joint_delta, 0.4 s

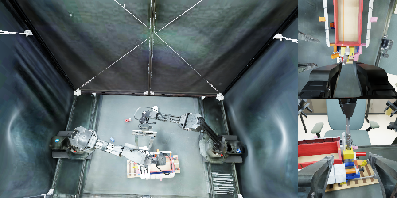R joints -20 42 -16 76 101 -121, -44 28 181, -99 5 -13, 4 100 3, 61. L joints -17 22 -31 1 96 -24, -134 24 237, 1 -3 -100, -99 -11 -1, 21. Camera -229 15 1235, 45 -1 -89, 2 -100 2

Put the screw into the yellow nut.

L517566373464612509501
